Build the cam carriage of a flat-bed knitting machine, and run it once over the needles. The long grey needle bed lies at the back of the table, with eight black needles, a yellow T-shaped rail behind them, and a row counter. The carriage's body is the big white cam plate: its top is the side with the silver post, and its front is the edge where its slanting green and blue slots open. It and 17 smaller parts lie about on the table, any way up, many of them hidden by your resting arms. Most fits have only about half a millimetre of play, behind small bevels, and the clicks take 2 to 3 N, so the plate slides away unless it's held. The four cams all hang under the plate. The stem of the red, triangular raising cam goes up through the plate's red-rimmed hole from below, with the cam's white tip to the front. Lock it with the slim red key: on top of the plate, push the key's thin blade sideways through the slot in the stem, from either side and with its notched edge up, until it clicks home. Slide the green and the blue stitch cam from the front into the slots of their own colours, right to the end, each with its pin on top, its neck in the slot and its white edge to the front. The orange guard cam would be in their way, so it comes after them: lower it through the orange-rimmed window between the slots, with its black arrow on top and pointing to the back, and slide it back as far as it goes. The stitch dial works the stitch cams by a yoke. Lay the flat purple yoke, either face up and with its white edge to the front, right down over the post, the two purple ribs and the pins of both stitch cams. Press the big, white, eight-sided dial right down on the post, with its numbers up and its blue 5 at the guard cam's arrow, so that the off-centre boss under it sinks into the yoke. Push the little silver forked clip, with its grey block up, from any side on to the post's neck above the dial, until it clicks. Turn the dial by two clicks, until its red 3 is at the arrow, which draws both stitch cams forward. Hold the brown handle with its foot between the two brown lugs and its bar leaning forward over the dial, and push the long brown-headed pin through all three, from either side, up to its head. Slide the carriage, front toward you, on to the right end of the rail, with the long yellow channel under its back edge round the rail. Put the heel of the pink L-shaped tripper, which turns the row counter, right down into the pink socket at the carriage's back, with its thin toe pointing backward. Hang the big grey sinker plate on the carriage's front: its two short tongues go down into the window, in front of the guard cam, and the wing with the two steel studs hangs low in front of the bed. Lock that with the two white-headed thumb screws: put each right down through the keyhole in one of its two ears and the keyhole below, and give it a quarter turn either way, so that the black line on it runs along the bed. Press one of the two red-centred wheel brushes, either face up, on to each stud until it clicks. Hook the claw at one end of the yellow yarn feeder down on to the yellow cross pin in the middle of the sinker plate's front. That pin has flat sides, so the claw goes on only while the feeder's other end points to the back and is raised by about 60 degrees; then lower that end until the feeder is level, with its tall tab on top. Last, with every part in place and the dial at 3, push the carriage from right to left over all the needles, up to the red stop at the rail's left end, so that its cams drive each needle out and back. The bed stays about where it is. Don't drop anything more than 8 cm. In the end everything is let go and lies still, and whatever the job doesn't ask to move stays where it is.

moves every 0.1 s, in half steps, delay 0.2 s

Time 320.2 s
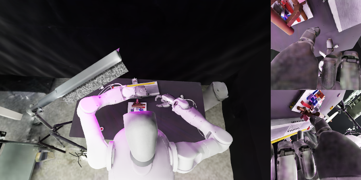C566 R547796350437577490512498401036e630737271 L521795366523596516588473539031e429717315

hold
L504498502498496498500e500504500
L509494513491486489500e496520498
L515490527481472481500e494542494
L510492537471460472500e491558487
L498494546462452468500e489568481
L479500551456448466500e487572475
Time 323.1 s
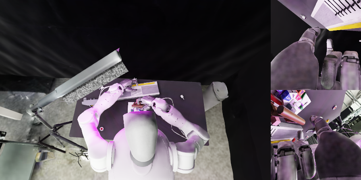C566 R510791341458589485529498404036e608764279 L505799388571570493512498599031e423748302

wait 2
R496502500500500498500e492508500
R486510503504504494500e470528494
R474516509509510490500e445550485
R469520512509516488500e421564474
R477522517507524486500e406568461
R491522516503530484500e401562451
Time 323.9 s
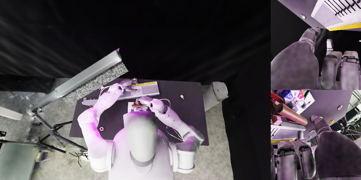C566 R507794343463592491524501403036e600770276 L505799388571570493512498599031e423748302

R501522512499532486500e407548449
R510522507497528490500e424532454
R510514501496518494500e454518469
R504506500498506498500e483506487
hold
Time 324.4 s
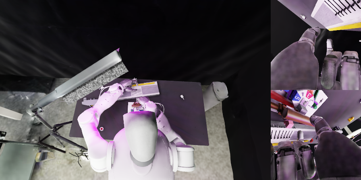C566 R507799346474597501499500400036e578783266 L505799388571570493512498599031e423748302

hold
hold
hold
R500504498
R498506498
R496508500
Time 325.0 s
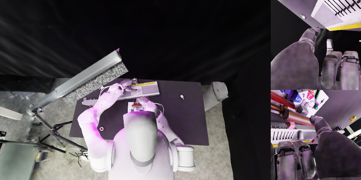C566 R507800346475597500497500400036e576784264 L505799388571570493512498599031e423748302

R496508500
R498506500502502498500
R498506500
R498506498
R498506500
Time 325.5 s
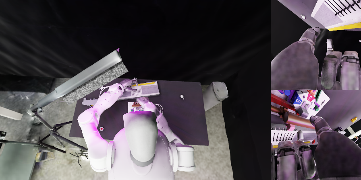C566 R506802346475597501496500400036e576784264 L505799388571570493512498599031e423748302

R498506500
R498506500
R498508500
R498508500
R498506500e510498507
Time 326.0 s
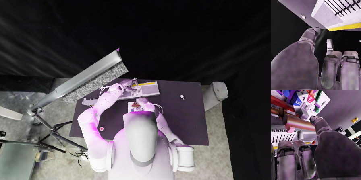C566 R506804346476597501496501400036e577784264 L505799388571570493512498599031e423748302

R498504500500500500463e510498507
R500500502500500500463
R500500500500500500486
R500500500500500500486
R500500500500500500486
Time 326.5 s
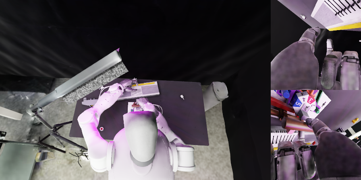C566 R505805346476597501496501400017e578784264 L505799388571570493512498599031e423748302

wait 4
R500488500
R500476500
R500480502
R500480502
R500474502
R498480502
R500492502
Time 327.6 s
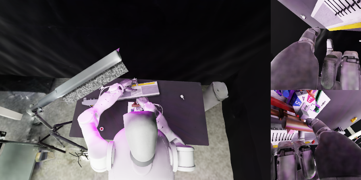C566 R506800345476597501496500400017e577784265 L505799388571570493512498599031e423748302

hold
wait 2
R514494505500496502490e514496507
R546480510498488502490e549486521
R579458516496480500490e584470535
R595438515498476500490e600456539
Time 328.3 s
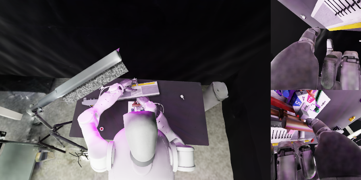C566 R508798346475597500499499400017e579783266 L505799388571570493512498599031e423748302

R588432507498478502490e595452529
R558450499500486500490e563464517
R524478499e524484505
R504496500
hold
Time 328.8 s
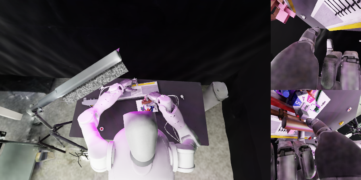C566 R527784348475597493516497401017e598774273 L505799388571570493512498599031e423748302

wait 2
R496500502500498502490e500498506
R486502505498494502490e503492516
R475506513496488502490e506482534
R471508520494484502490e510470547
R473510527494482502490e513460557
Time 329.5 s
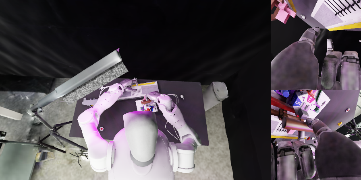C566 R525785348474596491520496402017e599772276 L505799388571570493512498599031e423748302

R480512535492482502490e517448561
R494514546492486500490e519436565
R513510557494490496490e521426563
R536506568494494496490e521418557
R560494583496500496490e521412549
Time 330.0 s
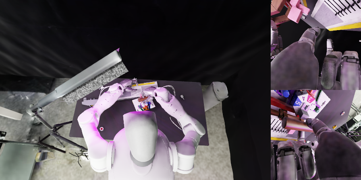C566 R520788357476595480534489407017e603758291 L505799388571570493512498599031e423748302

R583480593500508496490e522408539
R601464598504512498490e522408529
R617450598508516498490e521412519
R623436593510518499490e519416511
R624428583512518501490e518424505
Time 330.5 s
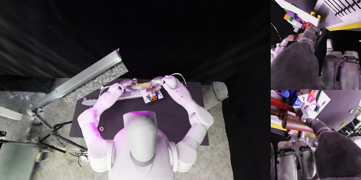C566 R541784380478596481530488405017e608736302 L505799388571570493512498599031e423748302

R616424570514518501490e516436497
R599430553514516501490e514448495
R574444536512510501490e510462495
R545466520508506500490e506480496
R516486507e502492498
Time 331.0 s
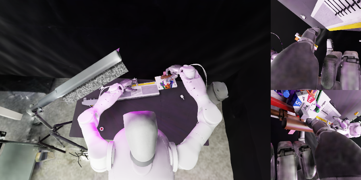C566 R570767399476597495515498401017e612719303 L505799388571570493512498599031e423748302

hold
hold
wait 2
R500536506e494514506
R500620508e479548513
R498682498e471572514
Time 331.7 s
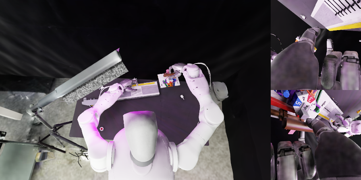C566 R574765401476597498513501401017e613717302 L505799388571570493512498599031e423748302

R499652488e475562509
R496566492e488528503
R498512500
hold
hold
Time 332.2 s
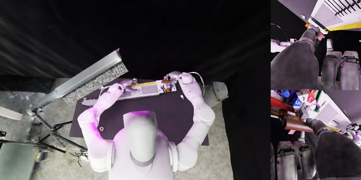C566 R574794400476597498513501401017e608729304 L505799388571570493512498599031e423748302

hold
R494504502496502500490
R490510503
R490510501496502500490
R492510500
R492510498
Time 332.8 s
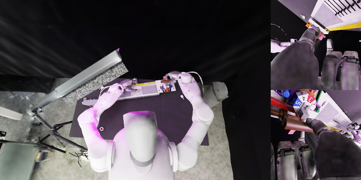C566 R572795401476597496512499401017e607729305 L505799388571570493512498599031e423748302

R494506500
R494502500
R490502497
R490502497
R492502498
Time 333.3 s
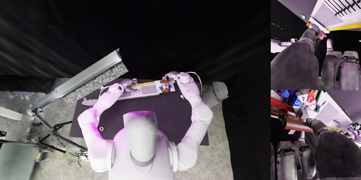C566 R570796401476597496512498401017e606729306 L505799388571570493512498599031e423748302

R492502498
R494502498
R494502498
R494502498
R494502498
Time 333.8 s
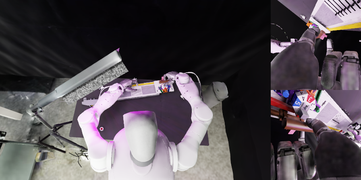C566 R568796401476597496512499401017e606730306 L505799388571570493512498599031e423748302

R496502498
R494502498
R494502498
R492502498
R490502497
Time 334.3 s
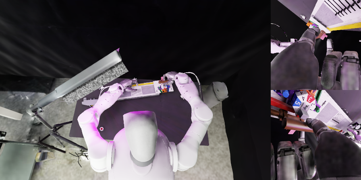C566 R567796401476597496512499401017e606730306 L505799388571570493512498599031e423748302

R488502497
R490502497
R494502498
hold
hold
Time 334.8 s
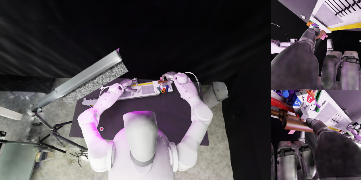C566 R565796400476597496512499401017e606730306 L505799388571570493512498599031e423748302

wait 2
R492502498
R486502497500502500490
R478502497
R478502497
R500500500
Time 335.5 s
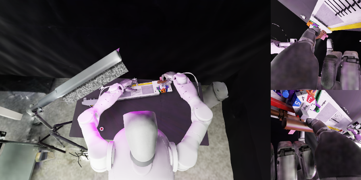C566 R564796400476597496511499401017e606730306 L505799388571570493512498599031e423748302

R500500500
hold
hold
hold
hold
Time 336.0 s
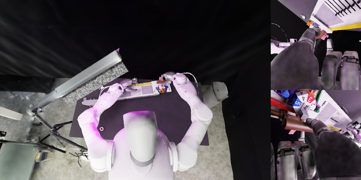C566 R563796400476597496511498401017e606730306 L505799388571570493512498599031e423748302

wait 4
R494502500500502498490
R488502499
R482502499
R478502497
R480502495
